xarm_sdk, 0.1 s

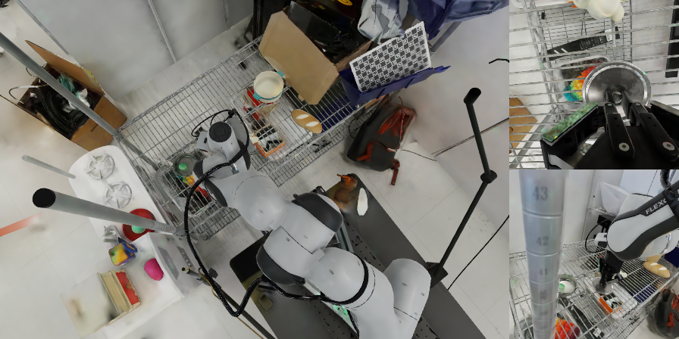R 671 123 -4, 6 3 -100, -100 4 -6, 17. Camera 313 212 1271, 19 -13 -97, -54 -84 0
arm.set_servo_cartesian([671.0, 123.0, -4.3, -176.6, 1.6, -92.0])
arm.set_gripper_position(163)

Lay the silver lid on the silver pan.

arm.set_servo_cartesian([684.0, 160.1, 44.9, -177.2, 1.0, -92.1])
arm.set_gripper_position(1)
